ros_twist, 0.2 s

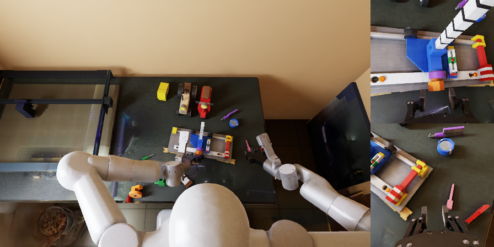R 397 -253 86, 62 34 -70, 47 -88 -2, 26. L 390 3 64, 53 -38 -76, -18 -92 34, 41. Camera 36 52 1191, 42 0 -91, 0 -100 0

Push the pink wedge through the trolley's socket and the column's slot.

right_twist: {linear: {x: -0.003, y: -0.044, z: -0.030}, angular: {x: -0.07, y: 0.05, z: -0.35}}
right_gripper: {position: 0.026}
left_twist: {linear: {x: 0.000, y: 0.000, z: 0.000}, angular: {x: 0.00, y: 0.00, z: 0.00}}
left_gripper: {position: 0.042}
